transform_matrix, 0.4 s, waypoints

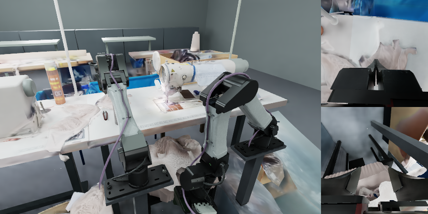R -2 71 -178, 1 32 -95, 7 95 32, 84. L 650 285 74, 75 6 -65, 9 -100 1, 0. Camera -394 322 480, 83 -31 -46, -35 -94 0
right matrix: -0.997 0.071 0.012 -0.002 0.071 0.946 0.317 0.071 0.011 0.318 -0.948 -0.178; gripper: 0.084
left matrix: 0.650 0.086 0.755 0.650 0.065 -0.996 0.057 0.285 0.757 0.011 -0.653 0.074; gripper: 0.000

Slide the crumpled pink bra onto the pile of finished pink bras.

right matrix: -0.997 0.073 0.009 -0.002 0.072 0.945 0.318 0.070 0.014 0.317 -0.948 -0.178; gripper: 0.085
left matrix: 0.672 0.107 0.733 0.649 0.080 -0.994 0.072 0.288 0.736 0.010 -0.677 0.046
